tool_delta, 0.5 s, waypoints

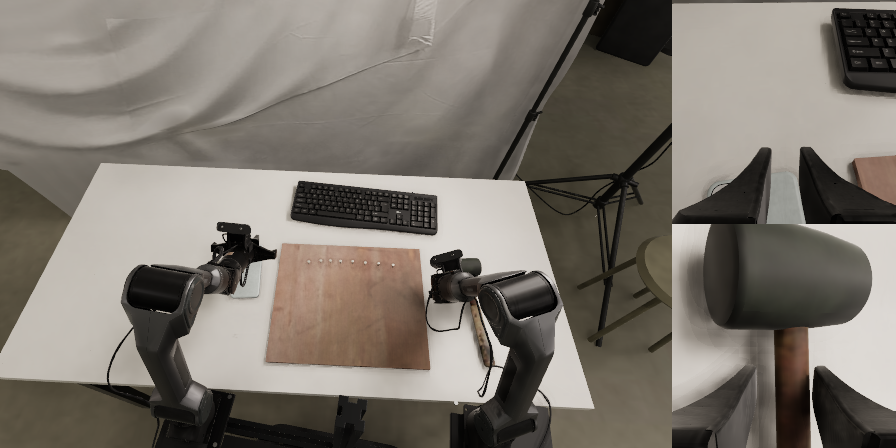R 359 921 421, 52 77 36, 83 -55 -2, 31. L -214 867 533, 11 57 81, 99 0 -13, 16. Camera 946, 1 83 56, 100 -1 0

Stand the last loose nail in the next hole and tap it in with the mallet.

R503507458500500497501 L500500500
